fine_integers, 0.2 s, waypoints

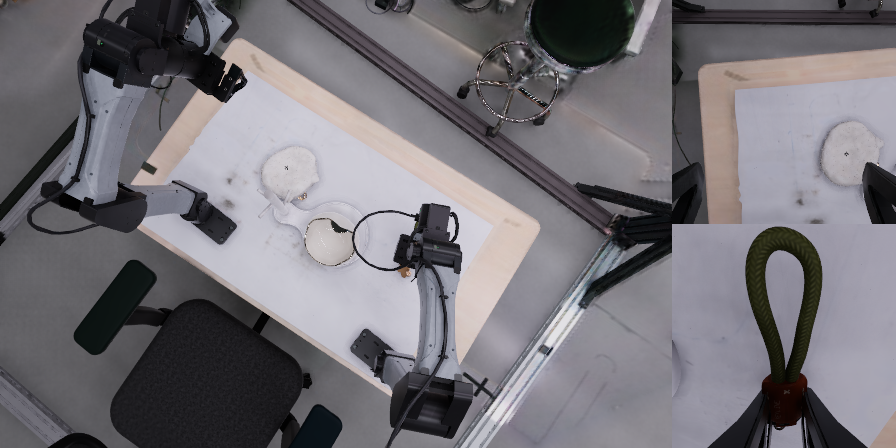R 247 -182 81, 5 2 -100, 36 -93 0, 22. L 274 351 307, 47 -1 -88, 0 -100 1, 98. Camera 115 -56 1008, 8 7 -99, 62 -79 0
24672,-18242,8089,-30816,-5668,-751,2194,27449,35124,30734,30361,100,7567,9820

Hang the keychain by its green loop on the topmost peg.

22624,-15692,14081,-31350,-5399,-2062,1138,27449,35124,30739,30361,100,7570,9820
